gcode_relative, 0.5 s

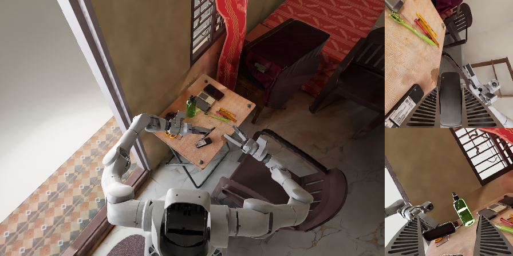R 551 -209 158, 57 82 10, 74 -46 -48, 118. L 556 -74 118, 13 -91 -39, -19 -41 89, 43. Camera -123 -3 1322, 50 1 -86, 7 -100 3

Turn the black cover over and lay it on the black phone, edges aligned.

T1 G91 G1 X0.0 Y0.0 Z0.0 A0.0 B0.0 C0.0 S119.9
T2 G91 G1 X-12.0 Y14.8 Z-9.6 A11.7 B-14.8 C-8.9 S40.0
